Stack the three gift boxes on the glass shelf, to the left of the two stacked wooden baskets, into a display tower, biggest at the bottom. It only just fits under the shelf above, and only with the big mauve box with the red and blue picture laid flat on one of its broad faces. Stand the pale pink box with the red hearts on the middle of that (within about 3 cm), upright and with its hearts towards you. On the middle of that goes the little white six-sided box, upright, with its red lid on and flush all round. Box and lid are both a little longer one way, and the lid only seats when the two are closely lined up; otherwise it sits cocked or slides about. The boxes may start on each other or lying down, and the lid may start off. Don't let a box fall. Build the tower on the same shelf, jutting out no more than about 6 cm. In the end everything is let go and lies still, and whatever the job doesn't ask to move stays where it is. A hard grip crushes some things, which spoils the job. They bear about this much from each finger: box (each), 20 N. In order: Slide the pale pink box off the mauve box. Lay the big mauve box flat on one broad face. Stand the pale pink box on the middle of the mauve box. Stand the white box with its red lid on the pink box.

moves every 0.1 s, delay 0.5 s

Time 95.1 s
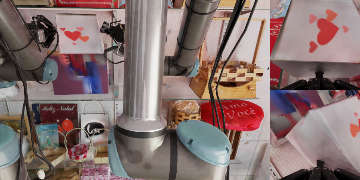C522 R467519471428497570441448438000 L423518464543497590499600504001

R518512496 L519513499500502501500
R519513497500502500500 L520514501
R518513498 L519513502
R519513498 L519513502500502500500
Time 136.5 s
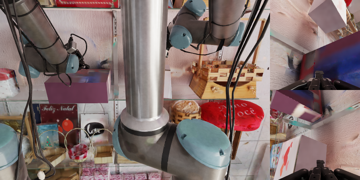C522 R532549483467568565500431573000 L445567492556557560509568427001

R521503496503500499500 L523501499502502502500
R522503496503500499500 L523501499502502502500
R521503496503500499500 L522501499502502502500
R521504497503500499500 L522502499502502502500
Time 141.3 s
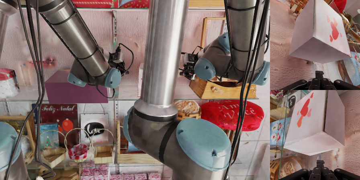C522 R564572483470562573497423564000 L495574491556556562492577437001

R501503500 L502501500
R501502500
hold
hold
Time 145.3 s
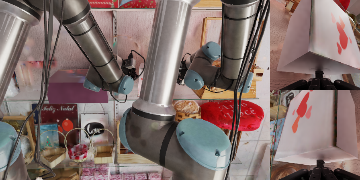C522 R556582492471562573497423564000 L509582499556555562491578438001

hold
R498499501 L502500500
R498499501 L502500499
R498500501 L502500499
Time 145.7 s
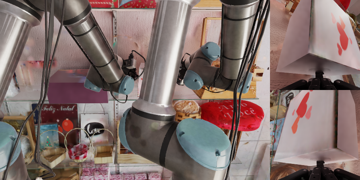C522 R555582493471562573497423564000 L510582499556555562491578438001

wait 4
R499489500 L501489500
R499478499 L501478500
R499478499 L501478499
R499482499 L501480500
R499489499 L501487499
R499494500 L501492499
R499497500 L501495499
R499498500 L501496499
L501496499
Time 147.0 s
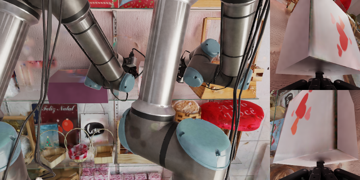C522 R555578493471562573497423564000 L510579499556556561491578438001

L501497500
L501497500
R490488499 L491486499
R480477499 L482475499
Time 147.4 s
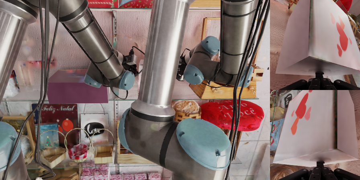C522 R555577493471562573497423564000 L510577499556556562491578438001

R471467499500499501500 L473465498
R465461500500498501500 L467459496500500500500
R462458500 L464457495500499501500
R461457500500497501500 L462456495
R462459500500497500500 L463458495500498501500
R463462500500497500500 L464461495
R463467500500497500500 L464466495500498500500
R462470500500497500500 L463470495
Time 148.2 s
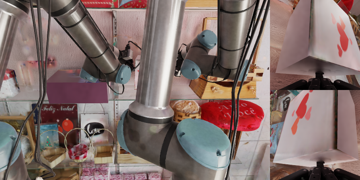C522 R548569493470562573497423564000 L503569499556556562491578438001

R465477500 L466476495500498500500
R468482500 L469482495
R471486500500498501500 L472486495
R475490500 L476489496
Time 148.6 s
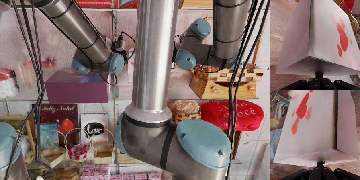C522 R539560493469562572495423564000 L494559498554556563492578438001

R476492500 L477492496500499500500
R476494500500498501500 L477494496
R476495500 L477495496500498500500
R477495500 L478496497
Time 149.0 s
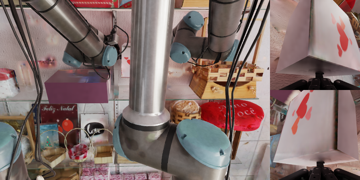C522 R531554493468562571494424564000 L486554497553556564493578437001

R477496500500498500500 L478497497
R477497500 L478497497
R476498500 L477498496500499500500
R477499500500498500500 L478498496
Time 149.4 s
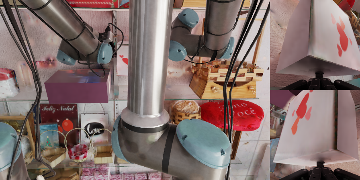C522 R525553493466562571494424564000 L480552497552556564494578437001

R477500500 L478499496
R476500500 L477499496500499500500
R476500500500498501500 L477499496
R477500500 L478499496500499500500
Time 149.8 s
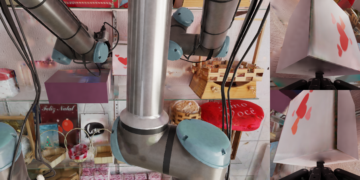C522 R520552493465562570493424564000 L475552496551556565494578437001

R477500500 L478499496
R477500500500498500500 L477499496500499501500
R476500500 L477499496
R477500500 L478499497500499501500
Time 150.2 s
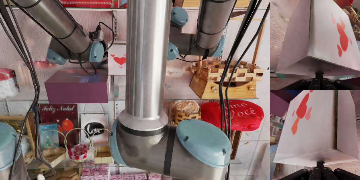C522 R515552493465562570492424564000 L469552496550556566495578437001

R477500501500498500500 L478499497
R476500501 L477499497500499500500
R476500501 L476499496
R477500500500498501500 L478500496500499500500
